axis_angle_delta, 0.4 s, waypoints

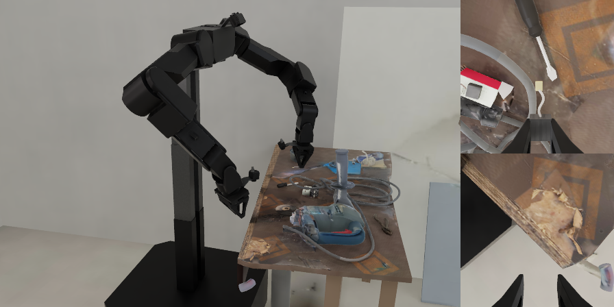R 340 -405 131, 22 27 -94, 77 -64 0, 27. L 446 156 93, -3 -2 -100, -43 90 0, 15. Base. Camera 691 -1632 792, -28 90 -34, 96 30 0

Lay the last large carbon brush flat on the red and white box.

right position: 0.0 0.0 0.0; gripper: 2.9
left position: 2.2 -3.6 -0.1; rotation: -0.04 -0.01 -1.00 20.1; gripper: 1.0
base: 0.0 0.0 0.0
